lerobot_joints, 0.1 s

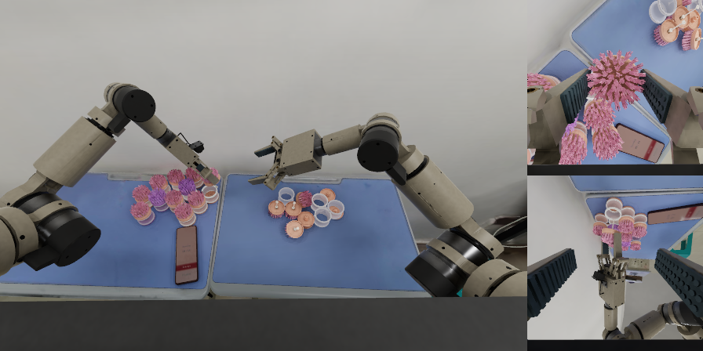R joints 148 -105 47 69 52 -69 -28, 479 21 221, 19 78 -60, -98 16 -11, 76. L joints -135 -100 126 -66 -38 90 5, 523 154 127, 2 -43 -90, -74 -61 28, 49. Base. Head 0 53. Camera 78 0 722, 60 -1 -80, -1 -100 0
{"right_j1.pos": 148.0, "right_j2.pos": -105.5, "right_j3.pos": 47.2, "right_j4.pos": 68.8, "right_j5.pos": 51.5, "right_j6.pos": -69.1, "right_j7.pos": -28.2, "right_grip.pos": 100, "left_j1.pos": -135.2, "left_j2.pos": -100.4, "left_j3.pos": 126.1, "left_j4.pos": -65.8, "left_j5.pos": -38.1, "left_j6.pos": 90.2, "left_j7.pos": 5.1, "left_grip.pos": 65, "forward.pos": 0.0, "left.pos": 0.0, "turn_left.pos": 0.0, "pan.pos": 0.0, "tilt.pos": 52.6}

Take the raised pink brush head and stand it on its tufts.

{"right_j1.pos": 148.0, "right_j2.pos": -105.5, "right_j3.pos": 47.2, "right_j4.pos": 68.8, "right_j5.pos": 51.5, "right_j6.pos": -69.1, "right_j7.pos": -28.2, "right_grip.pos": 100, "left_j1.pos": -134.5, "left_j2.pos": -99.8, "left_j3.pos": 121.3, "left_j4.pos": -65.6, "left_j5.pos": -42.3, "left_j6.pos": 89.3, "left_j7.pos": 5.1, "left_grip.pos": 47, "forward.pos": -0.2, "left.pos": 0.0, "turn_left.pos": 0.0, "pan.pos": 0.0, "tilt.pos": 52.5}
